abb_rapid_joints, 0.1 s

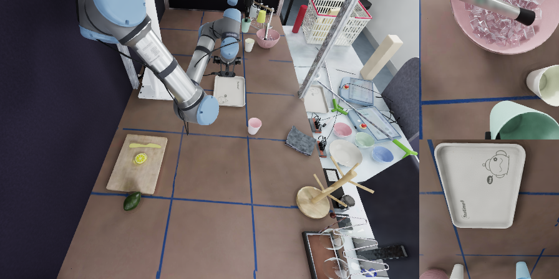R joints 47 -41 107 -249 225 -2, 438 -107 299, 1 69 -72, -100 1 -1, 88. L joints -79 -104 -83 -99 -141 -19, 605 657 183, 0 -12 -99, -1 -99 12, 6. Camera 380 -1115 1004, -1 56 -83, 100 5 2
T_ROB_R: MoveAbsJ [46.5,-40.9,107.2,-248.9,225.1,-2.0], vmax, fine, tool0;
T_ROB_R: g_MoveTo 88.0;
T_ROB_L: MoveAbsJ [-78.8,-103.9,-83.0,-99.2,-141.0,-19.5], vmax, fine, tool0;
T_ROB_L: g_MoveTo 6.0;

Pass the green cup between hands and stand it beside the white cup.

T_ROB_R: g_MoveTo 87.8;
T_ROB_L: MoveAbsJ [-78.5,-104.3,-83.2,-98.9,-140.7,-19.8], vmax, fine, tool0;
T_ROB_L: g_MoveTo 0.0;
